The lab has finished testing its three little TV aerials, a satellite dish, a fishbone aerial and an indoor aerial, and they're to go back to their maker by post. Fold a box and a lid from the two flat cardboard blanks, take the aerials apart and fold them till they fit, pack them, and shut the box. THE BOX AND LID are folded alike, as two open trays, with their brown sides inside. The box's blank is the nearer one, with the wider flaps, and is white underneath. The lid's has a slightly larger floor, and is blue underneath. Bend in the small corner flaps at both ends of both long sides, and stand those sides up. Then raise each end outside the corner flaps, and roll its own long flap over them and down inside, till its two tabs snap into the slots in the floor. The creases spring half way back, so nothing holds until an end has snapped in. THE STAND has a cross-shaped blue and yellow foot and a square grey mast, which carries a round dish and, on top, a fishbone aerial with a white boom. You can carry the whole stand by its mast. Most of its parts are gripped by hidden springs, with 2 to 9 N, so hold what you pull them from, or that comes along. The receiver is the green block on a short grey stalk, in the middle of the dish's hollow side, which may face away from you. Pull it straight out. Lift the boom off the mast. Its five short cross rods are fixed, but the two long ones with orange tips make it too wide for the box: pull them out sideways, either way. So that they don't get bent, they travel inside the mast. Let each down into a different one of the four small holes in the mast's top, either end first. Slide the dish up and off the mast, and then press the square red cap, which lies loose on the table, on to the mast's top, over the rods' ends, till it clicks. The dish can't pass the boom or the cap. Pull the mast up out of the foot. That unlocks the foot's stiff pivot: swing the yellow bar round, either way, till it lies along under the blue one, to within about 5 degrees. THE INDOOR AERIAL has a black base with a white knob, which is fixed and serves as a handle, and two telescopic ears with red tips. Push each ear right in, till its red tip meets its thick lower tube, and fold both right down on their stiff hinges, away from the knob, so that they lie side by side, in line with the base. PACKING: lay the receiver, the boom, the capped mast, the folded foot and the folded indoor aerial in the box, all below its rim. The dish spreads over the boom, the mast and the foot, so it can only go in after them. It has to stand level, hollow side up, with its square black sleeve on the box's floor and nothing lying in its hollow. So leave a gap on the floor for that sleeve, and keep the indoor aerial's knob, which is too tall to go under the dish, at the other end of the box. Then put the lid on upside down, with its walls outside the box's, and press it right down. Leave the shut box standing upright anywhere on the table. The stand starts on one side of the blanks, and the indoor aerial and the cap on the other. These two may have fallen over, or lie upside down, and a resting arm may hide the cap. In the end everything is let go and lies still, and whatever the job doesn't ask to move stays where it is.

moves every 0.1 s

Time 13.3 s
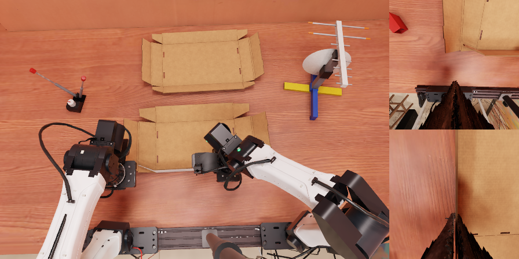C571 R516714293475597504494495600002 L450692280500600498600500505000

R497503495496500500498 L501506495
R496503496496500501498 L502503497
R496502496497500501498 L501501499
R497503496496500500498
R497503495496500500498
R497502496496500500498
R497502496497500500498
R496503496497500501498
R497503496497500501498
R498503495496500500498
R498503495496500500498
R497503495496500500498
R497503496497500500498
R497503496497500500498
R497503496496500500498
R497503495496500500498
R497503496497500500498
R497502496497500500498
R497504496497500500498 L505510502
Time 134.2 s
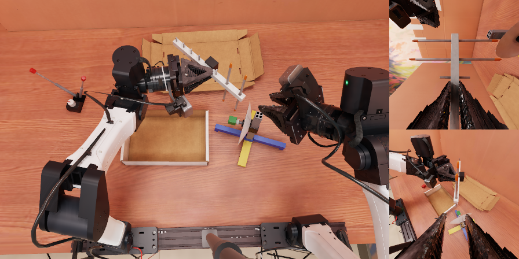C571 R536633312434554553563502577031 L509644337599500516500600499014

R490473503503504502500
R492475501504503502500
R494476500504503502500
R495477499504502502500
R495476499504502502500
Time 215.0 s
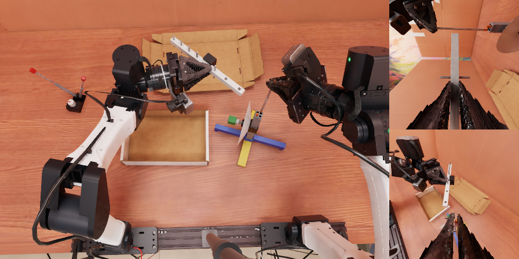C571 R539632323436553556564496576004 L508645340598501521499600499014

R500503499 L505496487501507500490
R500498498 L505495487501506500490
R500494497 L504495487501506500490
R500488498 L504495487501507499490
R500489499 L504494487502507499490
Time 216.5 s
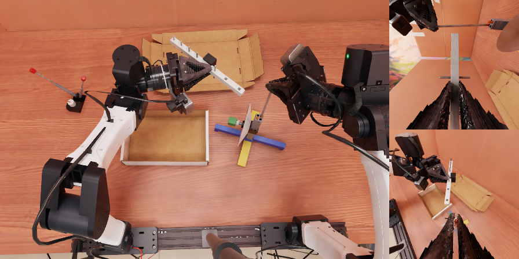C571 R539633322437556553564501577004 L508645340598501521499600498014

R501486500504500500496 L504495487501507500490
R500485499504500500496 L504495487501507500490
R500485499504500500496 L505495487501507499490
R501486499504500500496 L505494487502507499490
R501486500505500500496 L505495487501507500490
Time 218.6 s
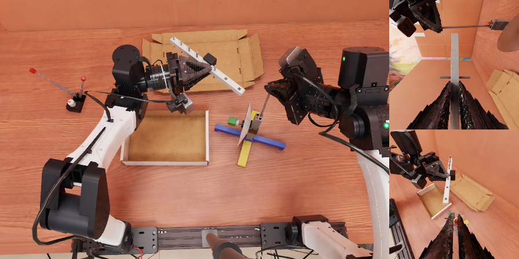C571 R539636323436556553564500577004 L508645340598501521499600499014

R502504497504500500500 L504496487501506500490
R502510496 L504496487501507500490
R502516496 L505496487501507500490
R503521496502500501500 L505496486501507500490
R504522497 L505495487501507500490
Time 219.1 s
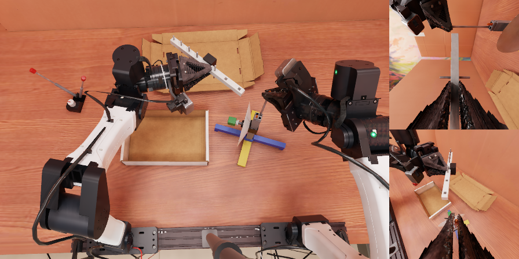C571 R539644322436555554564499577004 L508645340598501521499600498014

R503522496501500502500 L504495487501507500490
R503523496 L504495487501507499490
R503523496500499502500 L505494487502507499490
R503522496500499503500 L505495487501507500490
R502511497501499503500 L505496487500507500490
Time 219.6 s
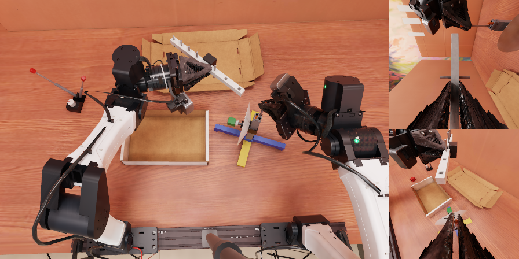C571 R540656321436556553563500577005 L508645340598501521499600498014

R502508496501499503500 L504496487501507500490
R501506496502499503500 L504494487502507499490
R501508496501499503500 L505494487502507499490
R501503497501499503500 L505495487501506500490
R501501497501500503500 L504497487500506500490
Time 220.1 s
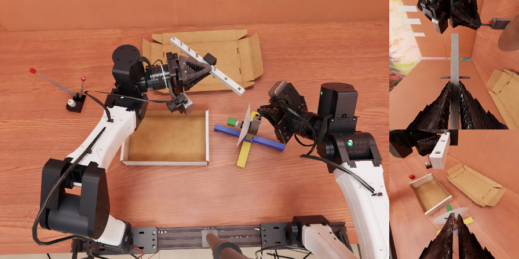C571 R540662320435555552563500578005 L508645340598501521499600499014

R501501498501500503500 L504496487501507500490
R501501498501500503500 L504495487501507500490
R501501498501500503500 L505495486501507500490
R501501498501500503500 L505495487501507500490
R501501498501500503500 L504494487502507499490
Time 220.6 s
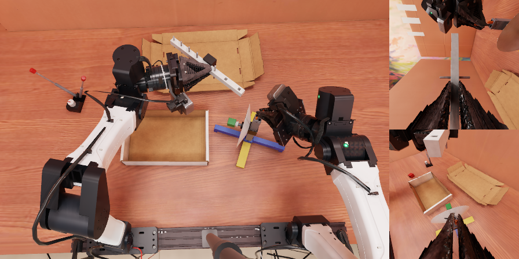C571 R540666320435556552563501578005 L508646340598502521499600498014

R501498498502499503500 L504494487502507499490
R501495498502499503500 L505495487502507500490
R500492498502500503500 L505496487501507500490
R500492499502500503500 L504496487501506500490
R500492499502500503500 L504495487501506500490
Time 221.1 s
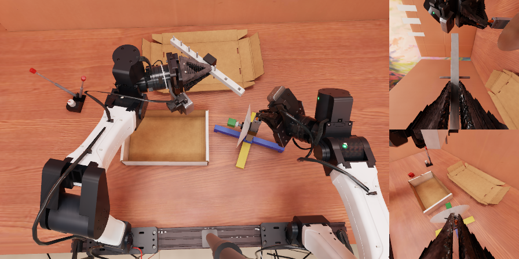C571 R541667320435555552563501578005 L508645340598501521499600498014

R500492499502500503500 L504495487501507500490
R500491499502500503500 L505495486501507499490
R500491499502500503500 L505494486502507499490
R500491499502500503500 L505495487502507500490
R500491499502500503500 L504496487501507500490
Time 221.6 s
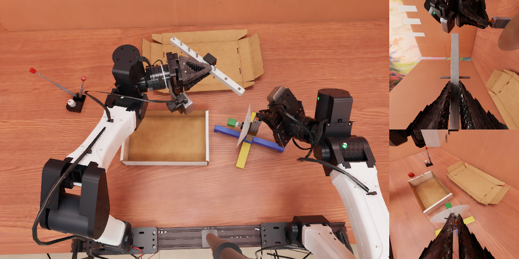C571 R541667320435555552563501578005 L508645340598501521499600499014

R500491499502500503500 L504496487501507500490
R500491499502500503500 L504495487501507500490
R500491500502500503500 L505495487501507500490
R499492500 L505495487502507499490
R499493500 L505494487502507499490
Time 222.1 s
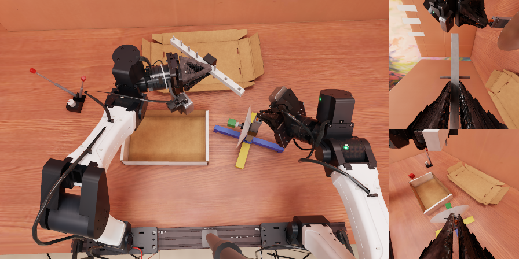C571 R541666320434554552563502578005 L508645340598501521499600499014

R499494501 L504495487501506500490
R499494501 L504497487500506500490
R499494501 L504496487501507500490
R499494501 L505495486501507500490
R499494501 L505495486501507500490
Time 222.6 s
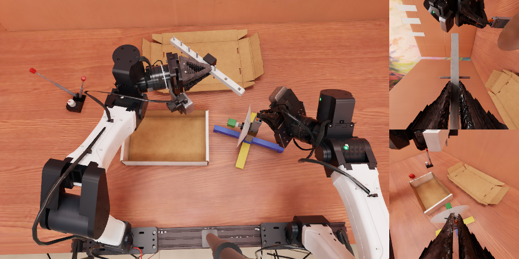C571 R541666319434554552563502578005 L508646340598501521499600498014

R499494501 L505495487501507500490
R499494501 L504494487502507499490
R499495501 L504494487502507499490
R499495501 L504495487502507500490
R499496501 L505496487501507500490
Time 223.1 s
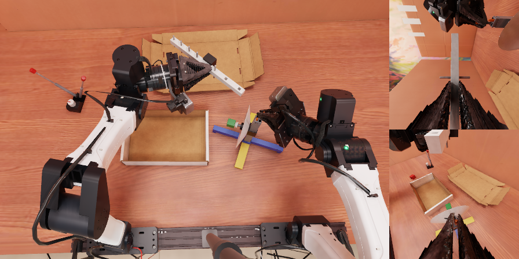C571 R541666319433553552563503578005 L508645340598501521499600498014

R500496501 L505496487501507500490
R500497501 L505495487501507500490
R500497501 L504495487501507500490
R500497501 L504494487502506499490
R500497501 L504494487502506499490
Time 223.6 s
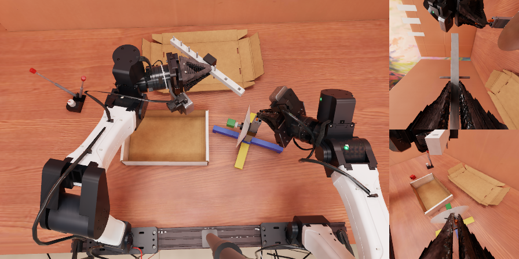C571 R541666320433553552563503578005 L508645340598501521499600499014

R500497501 L505495487502507500490
R500497501 L505497486500507500490
R500497500 L504496486501507500490
R500497500 L504495487501507500490
R500498501 L504495487501507500490
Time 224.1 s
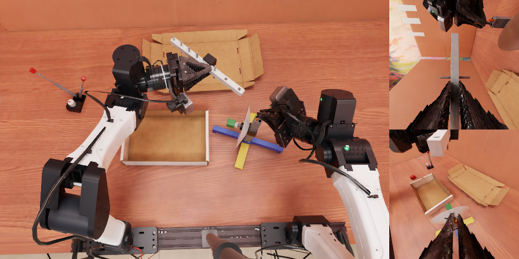C571 R541665319433553552563502578005 L508646340598502521499600498014

L505495487502507499490
L505494487502507499490
L505495487501507500490
L504497487500507500490
L504496487501507500490
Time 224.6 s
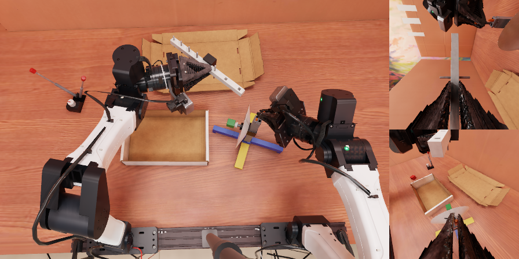C571 R540665319433553552563502578005 L508646340598501521499600498014

L505495487501507500490
L505495487501506500490
R500499501500500499514 L492498488490504504490
R500499501500500499508 L478501489478503508490
R501499501500500499514 L468494490477501509490
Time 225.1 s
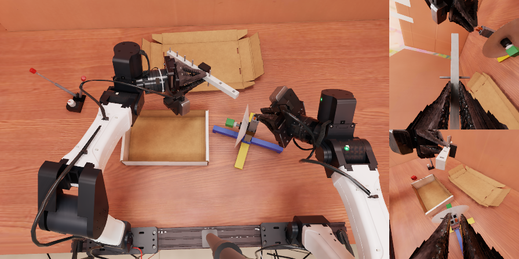C571 R540665319432552552562503578017 L503654340596517521491594466014

R502500502500501499509 L465479491484501508490
R517486489500501499506 L470478489486503508490
R533473476 L474485491486503508490
R541488477508498502510 L478503496485500507490
R537509485517492505509 L480519497482496508490
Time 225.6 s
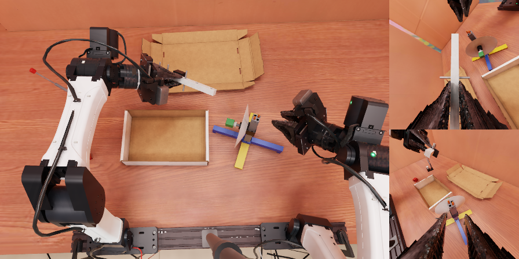C571 R552660314434550555567507574031 L489656338590541516480570431014

R530544488516488509514 L484529493478492509490
R523563489514486511510 L487532491475489509490
R512565490516487511512 L489536489471486510490
R504561492518488508507 L489545485466484510490
R490556491514491505500 L489551483464483511490
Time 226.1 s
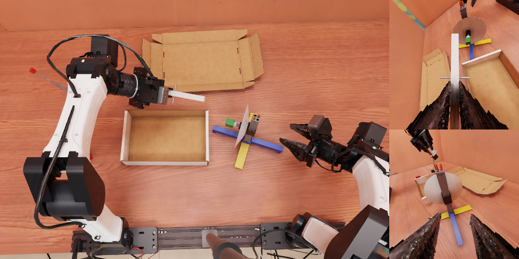C571 R562685312422532554558505581049 L481671336576564514483539410014

R481554490510495502500 L489552482464482512490
R473553487502497502500 L492552483467483511490
R467556484491499506500 L495553484471484509490
R475543484485500508500 L500554486480489504490
R486529485481502508500 L506555488488494500490
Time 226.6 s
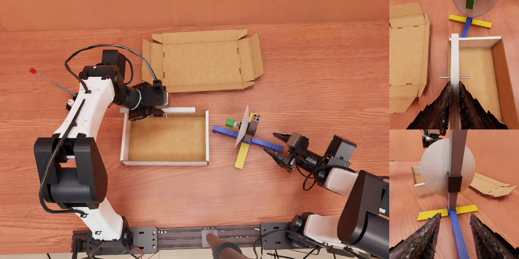C571 R554701311419524554554492584049 L474695334560580505500506400014

R495516491486503504500 L510534488492498496490
R496512494492502501500 L513515487493501494490
R496512493493501500500 L514499490496502493490
R496512492493501499500 L515496491498502492490
R496512492494500499500 L515496492498502492490
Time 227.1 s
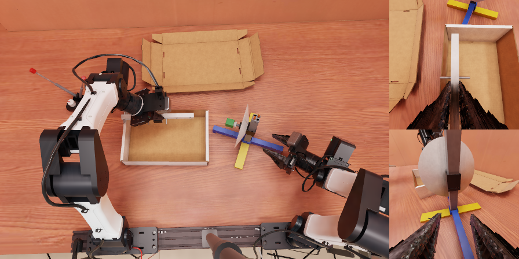C571 R554702311419524554555498583049 L473702332558581503502502400014

R496512493494500499500 L515496491497502492490
R496511494495500499500 L515496491498502492490
R496511494496500498500 L515496492498502492490
R496511494495500498500 L515496491497502492490
R496511494495500498500 L515496491497502492490
R496511494496500498500 L515496492498502492490
R497510494496500498500 L515496492498502492490
R496510494496500499500 L515496491497502492490
R496510494496500498500 L515496491497502492490
R497510494496500498500 L515496492498502492490
R496511494495500499500 L515496492498502492490
R496510494496500499500 L515496491497502492490
R497510494496500498500 L515496491498502492490
R497510494496500498500 L515496492498502492490
R497510494496500498500 L515496491497502492490
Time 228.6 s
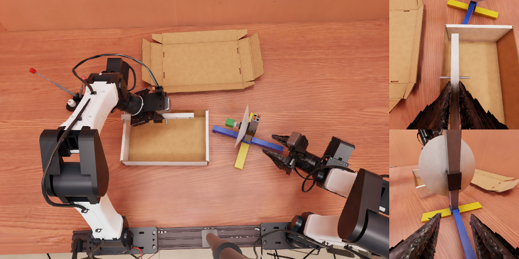C571 R554702310419525554555499583049 L473702332558581503502502400014

R497510494496500498500 L515496491497502492490
R497510494496500498500 L515496491498502492490
R497510495497500498500 L515496492498502492490
R497510495497500498500 L515496491497502492490
R497510495497500498500 L515496491497502492490
R487511504497489498500 L521497490497503492490
R477513513496477498500 L526499489497504492490
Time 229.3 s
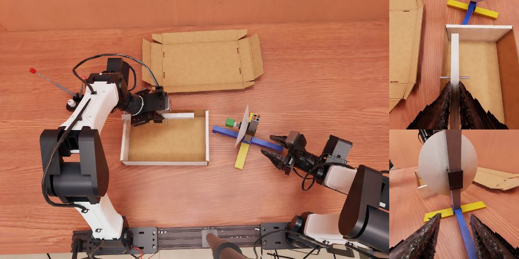C571 R551704311416526547550508586049 L474702332558581502502502400014

R471510520502474496500 L531500487497505492490
R471505522511477495500 L532502486496505492490
R468505513509486496500 L525501486495503492490
R467508507504493498500 L519500488495502492490
R477509498495498499500 L515498489496502492490
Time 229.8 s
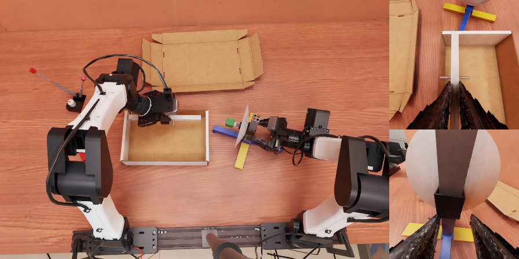C571 R541703321408524530528488595049 L479703332558581500499501400014

R488515489485502500500 L515498489497502492490
R496515491487503499500 L515498490497502492490
R497514492491502498500 L515497489497502492490
R497513492494501498500 L515497489497502492490
R497513492495500498500 L515497489497502492490
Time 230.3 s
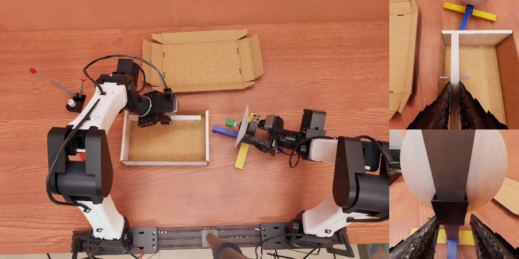C571 R538703320407524529529498596049 L479703331558581500499501400014

R497513492495500497500 L515496489497502492490
R497513492495500497500 L515496490497502492490
R497513492495500497500 L515496490497502492490
R497512492495500497500 L515496490497502492490
R497512492495500497500 L515496490497502492490
R497512493496500497500 L515496490497502492490
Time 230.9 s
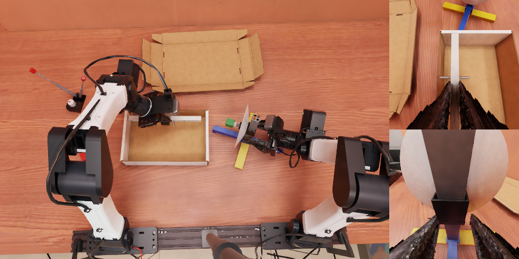C571 R538704320407525529529499596049 L479703331558581499499500400014

R497512493496500497500 L514495491497502492490
R497512493496500497500 L511494494498501493490
R497512493496500497500 L508495496499501494490
R497512493496500497500 L506496497499501495490
R497512493496500498500 L506496497499501496490
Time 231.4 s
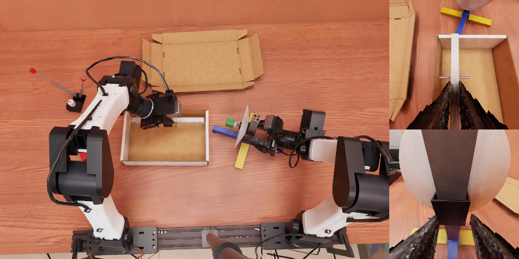C571 R538704319408526528529499596049 L481703330561579498498499400014

R498511493496500498500 L506496498499501496490
R499508495497500499500 L505496498500501496490
R499506496 L505496499500501496490
R499506496 L505496498500501496490
R499506496 L505496498499501496490
R499506496 L505496498499501496490
R499505496 L505496498500501496490
R499505496 L506496499500501496490
R499505497 L505496498500501496490
R499504497 L505496498500501496490
R499504497499500499492 L502503501500500498490
R500504497499500499492 L499511504501500500490
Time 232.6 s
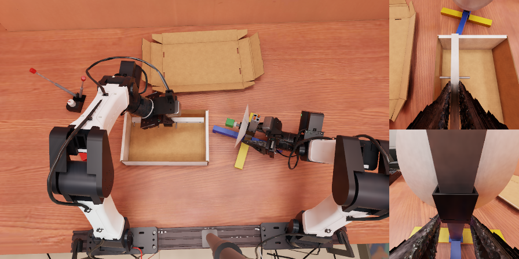C571 R538706319408527528529501596044 L481703330561579499498500400014

R500504497499500499487 L497517506502500501490
R500503497499500499491 L494520504501500503490
R500503497 L494516502
R500503498499500499491 L495512504
R500502498500500499491 L496509506
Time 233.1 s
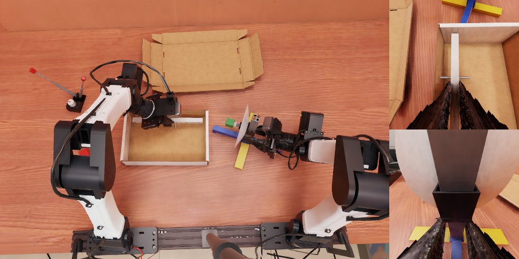C571 R538706318408527528530502596027 L480710332559581499498501400014

R500502498 L497508508
R499502498 L498503509
R499502498500500500492 L499501511503501500490
R500502498500500500492 L499500513504501500490
R500502498 L499502513504500500490
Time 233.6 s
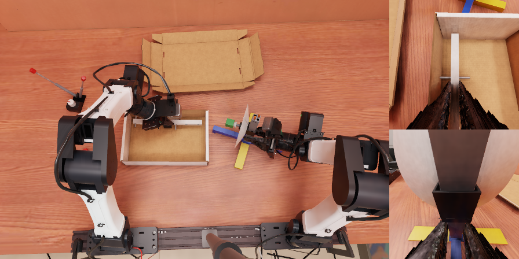C571 R538706319408528528530501595020 L480714332558582498498498400014

R499501498 L499500511504500499490
R499501498499499500489 L499498509503500499490
R499501498499499500489 L499497507
R500501498500500500490 L499497507
L499497507
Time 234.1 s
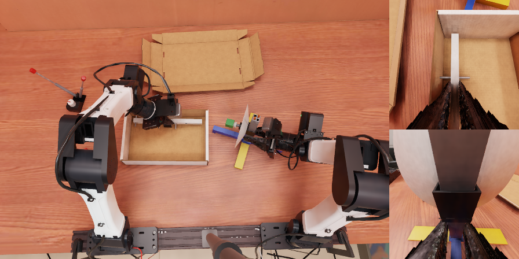C571 R538706318408528528530500596020 L480714333558582499498500400014

R499501498 L499497507
R499501498 L499497507
R499501498 L499497507
R499501498 L499497506
R499501498 L499497505
R499501498 L499497504
R500501498 L500497504
